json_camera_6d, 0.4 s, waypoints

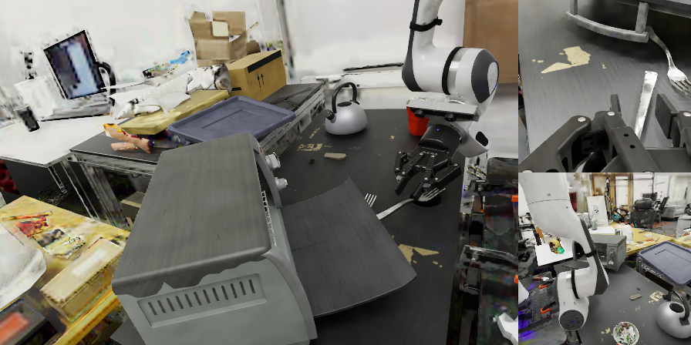R 313 40 698, -61 75 -25, -61 -24 75, 37. Camera 468, -20 -85 -48
{"arm": {"position": [0.313, 0.040, 0.698], "rotation": [-0.503, -0.616, -0.606, -0.609, -0.245, 0.754], "gripper": 0.037}}

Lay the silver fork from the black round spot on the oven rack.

{"arm": {"position": [0.311, 0.060, 0.712], "rotation": [-0.496, -0.601, -0.626, -0.615, -0.266, 0.742], "gripper": 0.036}}
